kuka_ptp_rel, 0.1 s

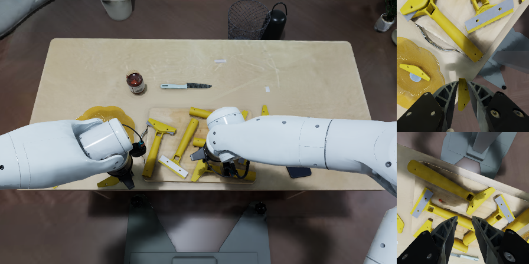R joints 16 -68 -39 -102 -26 -27 41, 400 -29 95, 14 8 -99, -41 91 2, 27. L joints -22 -37 49 -116 -95 58 9, 331 227 79, 2 7 -100, -81 -58 -6, 17. Camera 154 11 851, 38 1 -93, 6 -100 2

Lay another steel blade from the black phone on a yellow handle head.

R: PTP_REL {A1 0.01, A2 1.34, A3 -0.32, A4 0.39, A5 2.05, A6 0.64, A7 0.69}
R: GRIP(26.9)
L: PTP_REL {A1 0.32, A2 -0.09, A3 -0.71, A4 0.19, A5 -7.31, A6 -1.45, A7 5.98}
L: GRIP(12.9)
